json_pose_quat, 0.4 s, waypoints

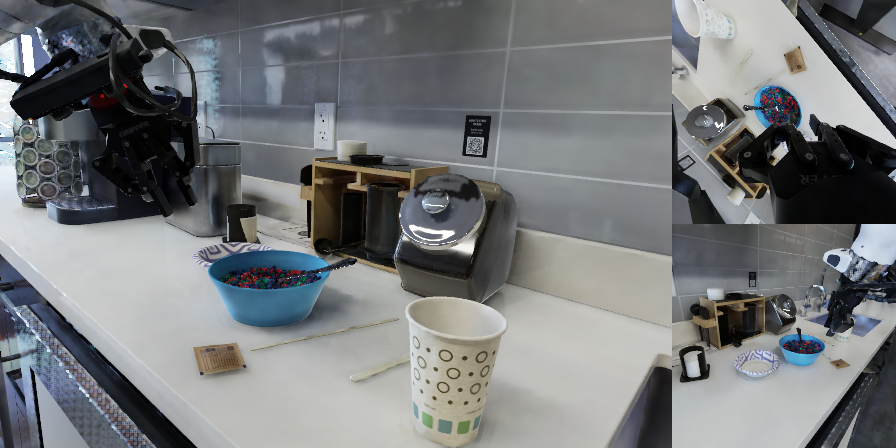R 402 7 169, 30 -31 -90, -41 81 -41, 33. Camera -12 -436 283, 86 45 -23, 47 -88 3
{"arm": {"position": [0.402, 0.007, 0.169], "rotation": [0.108, -0.239, 0.946, -0.192], "gripper": 0.033}}

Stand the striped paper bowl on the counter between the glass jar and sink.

{"arm": {"position": [0.492, 0.139, 0.100], "rotation": [0.181, -0.380, 0.835, -0.355], "gripper": 0.034}}
